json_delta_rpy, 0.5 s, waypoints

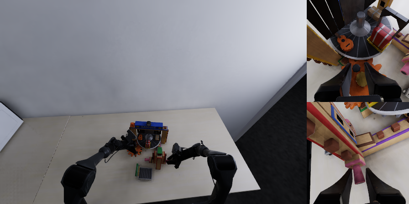R 278 -132 52, -7 76 -65, 86 -29 -43, 24. L 385 101 97, 41 -49 -77, -76 -65 1, 25. Camera -40 7 971, 69 -4 -72, -3 -100 2

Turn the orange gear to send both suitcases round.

{"right": {"position": {"x": 2.2, "y": -2.1, "z": -1.4}, "rotation": {"roll": -0.7, "pitch": -1.2, "yaw": -0.4}}, "left": {"position": {"x": 2.2, "y": -0.7, "z": 3.6}, "rotation": {"roll": -0.1, "pitch": -0.7, "yaw": -0.2}, "grip": 0.11}}
